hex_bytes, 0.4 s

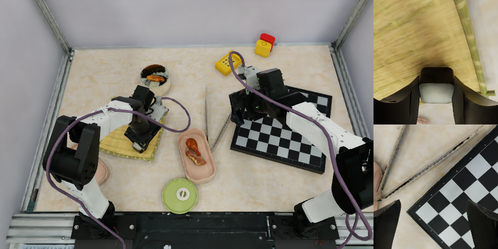R 162 834 503, -38 75 54, 88 11 46, 86. L -195 937 442, 8 99 13, 79 1 -61, 39. Camera 960, -3 88 48, 100 4 0

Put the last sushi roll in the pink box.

80080080080080080000084584F63B804807800FFF
